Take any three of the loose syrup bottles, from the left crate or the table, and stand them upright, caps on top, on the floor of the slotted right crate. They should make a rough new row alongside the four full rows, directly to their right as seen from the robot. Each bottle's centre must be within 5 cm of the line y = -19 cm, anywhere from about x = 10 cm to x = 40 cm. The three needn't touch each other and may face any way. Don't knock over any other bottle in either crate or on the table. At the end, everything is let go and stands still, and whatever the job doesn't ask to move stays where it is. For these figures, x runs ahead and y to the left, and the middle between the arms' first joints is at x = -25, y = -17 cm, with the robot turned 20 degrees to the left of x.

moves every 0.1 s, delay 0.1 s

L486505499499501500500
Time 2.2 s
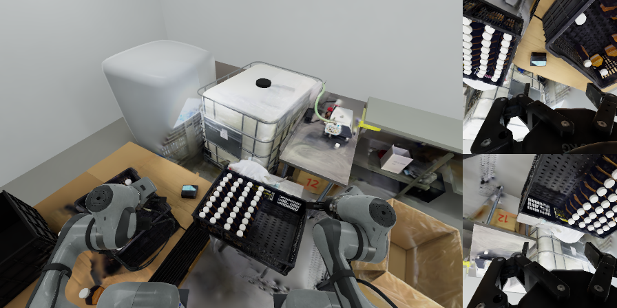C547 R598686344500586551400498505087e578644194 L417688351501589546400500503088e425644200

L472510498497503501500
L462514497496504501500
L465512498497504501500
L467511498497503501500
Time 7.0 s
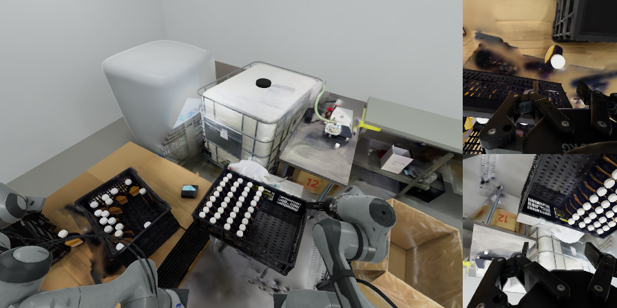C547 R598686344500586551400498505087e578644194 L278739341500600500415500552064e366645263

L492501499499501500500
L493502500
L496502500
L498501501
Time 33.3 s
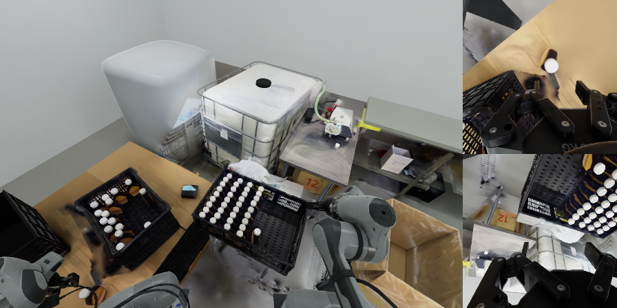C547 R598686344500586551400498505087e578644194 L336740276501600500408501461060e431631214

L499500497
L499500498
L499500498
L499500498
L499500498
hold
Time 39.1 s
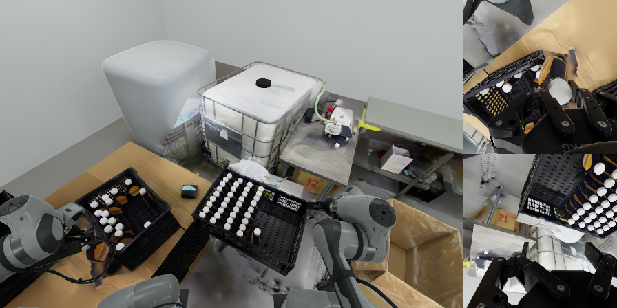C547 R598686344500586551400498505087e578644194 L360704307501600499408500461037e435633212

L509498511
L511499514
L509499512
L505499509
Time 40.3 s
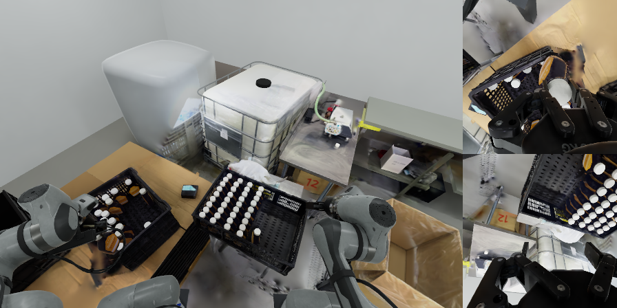C547 R598686344500586551400498505087e578644194 L366704315501600499408500461037e434631215

L500498501
L500498501
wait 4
L511500511
L521500522500501500490
L527501529
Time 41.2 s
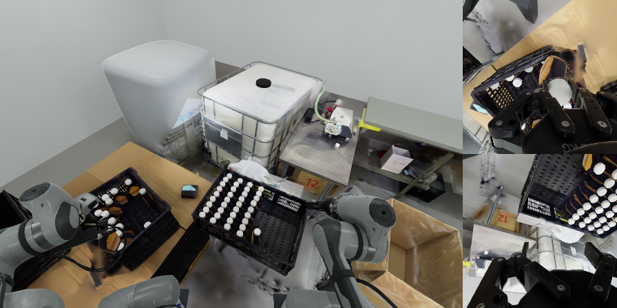C547 R598686344500586551400498505087e578644194 L369703318501600499408501462037e433630216

L525501526500501501490
L525501523501502500490
L526500522
L528501522
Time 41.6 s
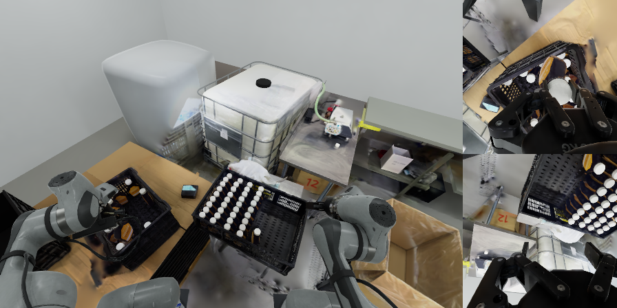C547 R598686344500586551400498505087e578644194 L380703328501600499407500464037e431628219

L528501521500501501490
L529500521
L529500519500501500490
L530500518
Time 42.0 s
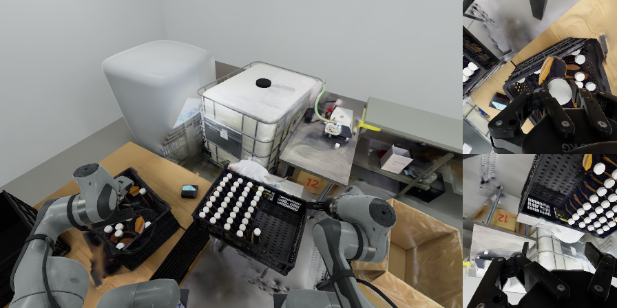C547 R598686344500586551400498505087e578644194 L392703337500600499406500465037e430626221

L530500517500501500490
L531500515501502500490
L532500514
L532499513
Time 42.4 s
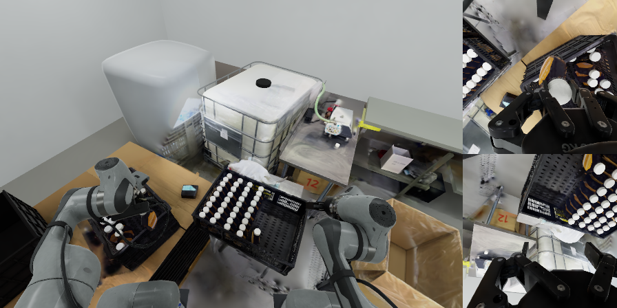C547 R598686344500586551400498505087e578644194 L405703343501600499405500468037e428625225

L532500512500501500490
L533500511
L533500510500501500490
L534500509
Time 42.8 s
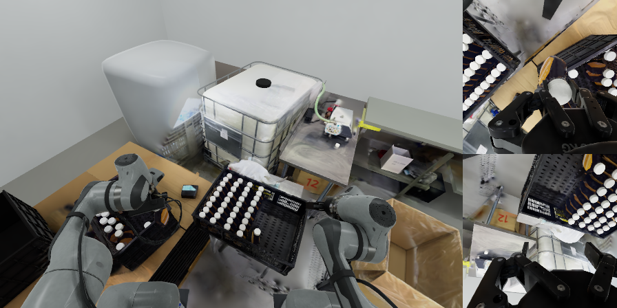C547 R598686344500586551400498505087e578644194 L419703347501600499405501469037e428623227

L534500508500501500490
L533499507
L533499507501501500490
L534500507501502500490
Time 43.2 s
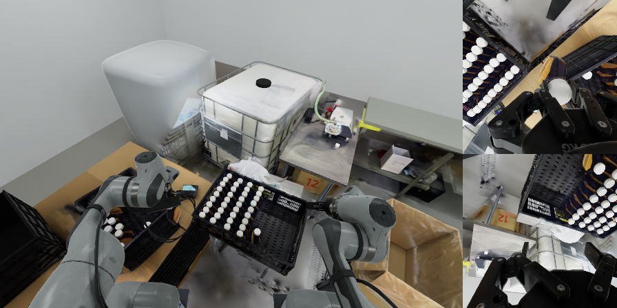C547 R598686344500586551400498505087e578644194 L434703350501600499404500471037e428622230

L534502506
L533503506
L533503507500501500490
L534503507
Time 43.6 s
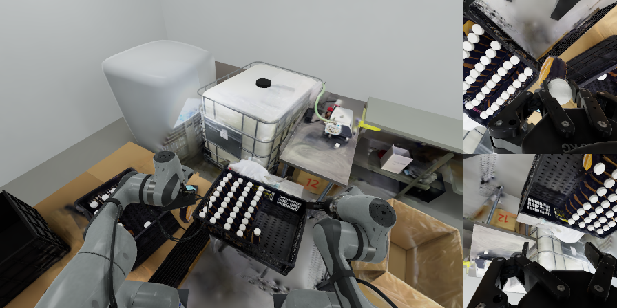C547 R598686344500586551400498505087e578644194 L448704352501600499404501473037e428621234

L534504507
L533505507501501500490
L532506507
L533506507500501500490
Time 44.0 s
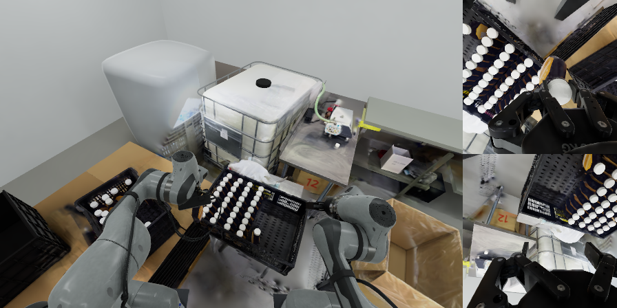C547 R598686344500586551400498505087e578644194 L463707354501600499403501475037e429619240

L533506507
L533506507500501500490
L533506507
L533506507501501500490
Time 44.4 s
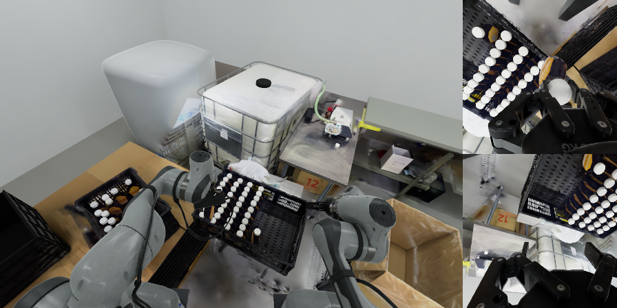C547 R598686344500586551400498505087e578644194 L477710356501600499403500477037e432617248

L533506507
L532507507500501501490
L532506507
L532506508501501501490
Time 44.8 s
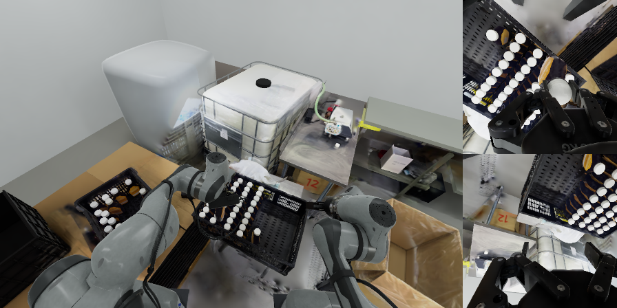C547 R598686344500586551400498505087e578644194 L491713358501600498402500479037e435616256

L532506508
L531506507501501500490
L532506508
L532506508501501501490
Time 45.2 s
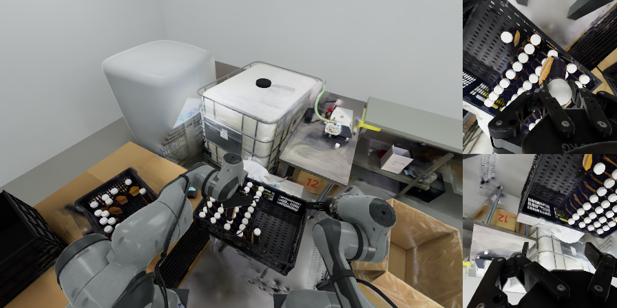C547 R598686344500586551400498505087e578644194 L505716360501600499402501481037e438616266

L532506508
L533506508501501501490
L532506508500501500490
L532507509500501500490
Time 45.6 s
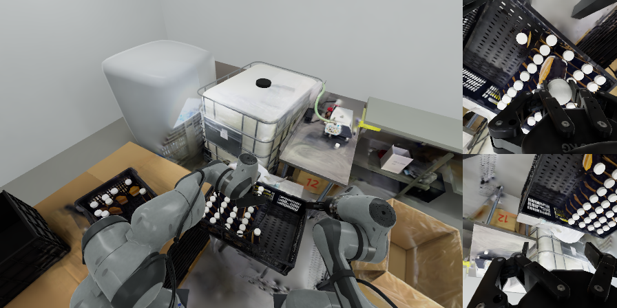C547 R598686344500586551400498505087e578644194 L519719363501600499401500483037e442618277

L532506508501501501490
L533506508501501501490
L533506507501501501490
L532506508
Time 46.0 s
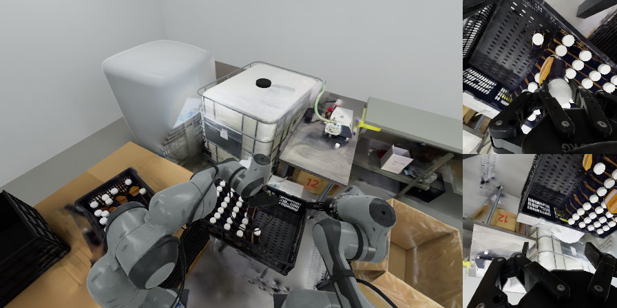C547 R598686344500586551400498505087e578644194 L533722365501600498401501485037e447622287

L531510508501501501490
L531512507
L529513507
L524520506
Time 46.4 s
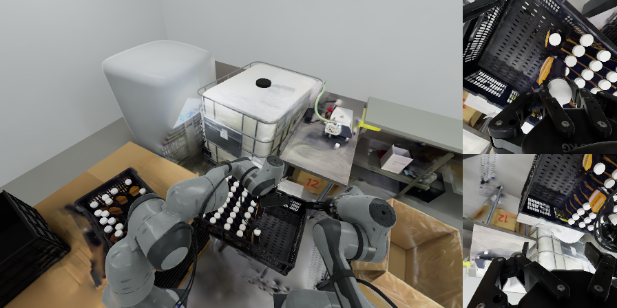C547 R598686344500586551400498505087e578644194 L547727367501600498401501486037e454628297

L518526506
L515529505
L509530505
L502531503
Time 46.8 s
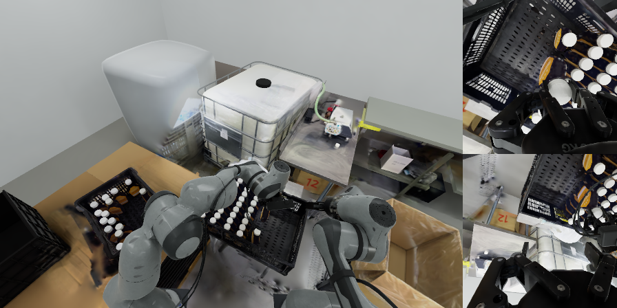C547 R598686344500586551400498505087e578644194 L555738368500600498401500486037e460635304

L498534502
L499535502
L500534502
L499533502
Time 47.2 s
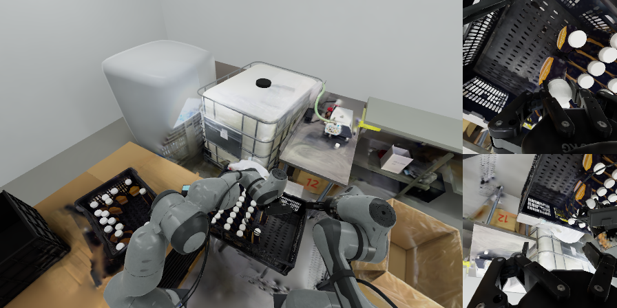C547 R598686344500586551400498505087e578644194 L555752368500600498401500486037e463639308

L499534501
L500534501
L500531502
L500519502
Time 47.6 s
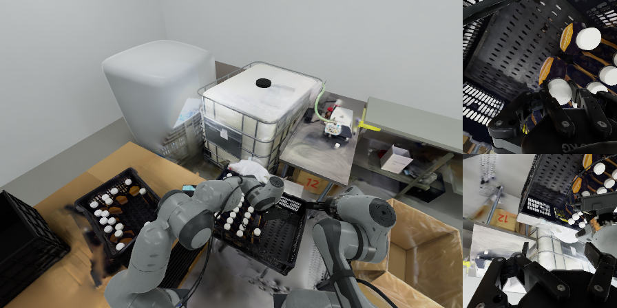C547 R598686344500586551400498505087e578644194 L555767368500600498401500486037e466645312

L500514502
L500512502
L500516501
L500514502
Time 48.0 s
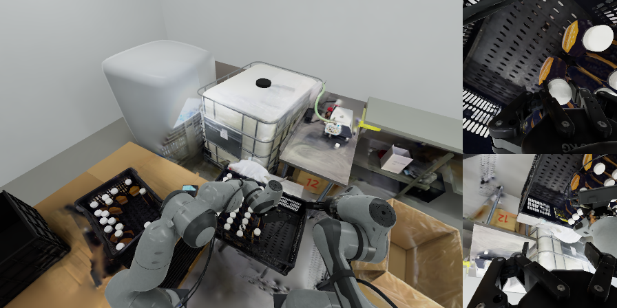C547 R598686344500586551400498505087e578644194 L555774368500600498401500486037e468648314

L499508502
L499502502
L500504501
L500506501
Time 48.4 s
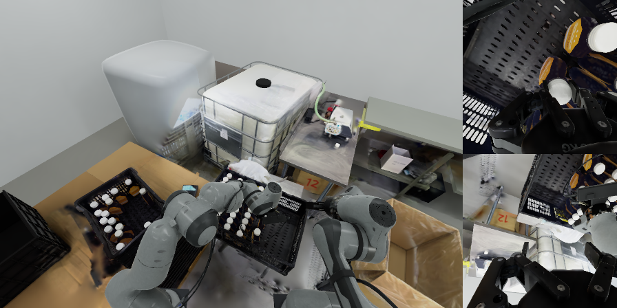C547 R598686344500586551400498505087e578644194 L555777368500600498401500486037e469650315

L500508501
L500507502
L499504502
L499504501
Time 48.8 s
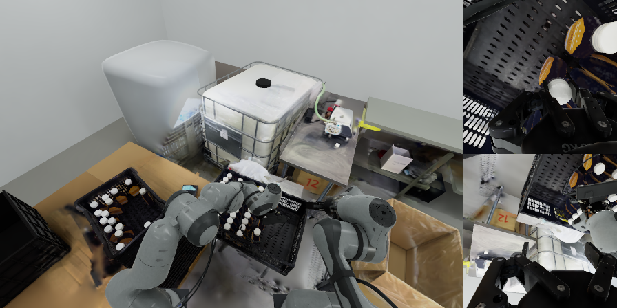C547 R598686344500586551400498505087e578644194 L555779368500600498401500486037e469651316

L499504501
L499504501
L499504501
L499504501
L499504501
L499504501
L499504501
L498504501501500500523
L498504501501500500523
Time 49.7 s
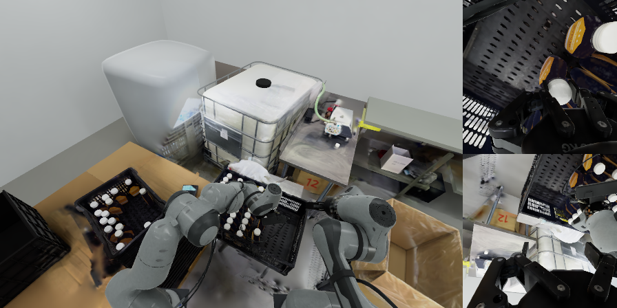C547 R598686344500586551400498505087e578644194 L555779368500600499401500486037e469651315

L498504501501500500523
L499502500500501500516
L500498500500501500506
L500498499
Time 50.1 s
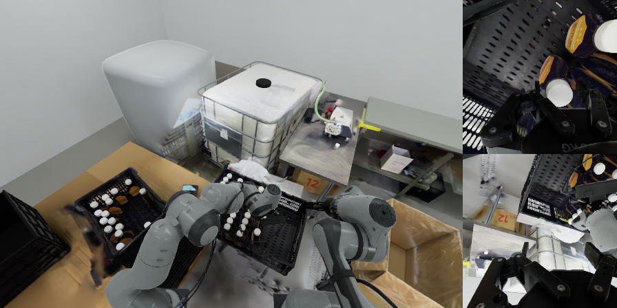C547 R598686344500586551400498505087e578644194 L555781369501600499401500486060e470652316

hold
hold
hold
hold
